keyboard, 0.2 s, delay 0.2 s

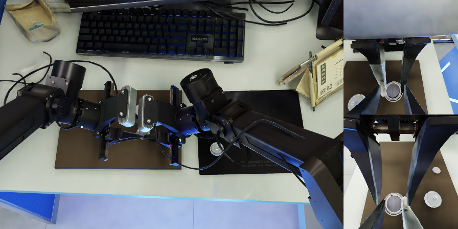R -77 785 289, -83 56 1, 2 1 100, 24. L -96 768 290, 83 56 -3, -2 -2 -100, 32. Camera 861, -3 92 39, 100 3 0

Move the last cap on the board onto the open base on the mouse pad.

R> d19 f2 w2 e4 x10 L> a16 f3 w11
